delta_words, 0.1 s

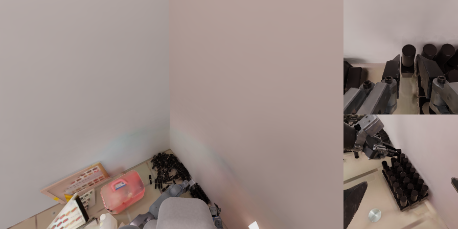R 260 1312 337, -8 59 81, 99 -1 11, 101. L 210 1459 527, 64 66 40, 53 1 -85, 22. Camera 1539, 0 73 68, 100 0 0

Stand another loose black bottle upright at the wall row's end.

L left 20 up 15 near 5 tipaway 2 cw 4 tipleft 4 close 1
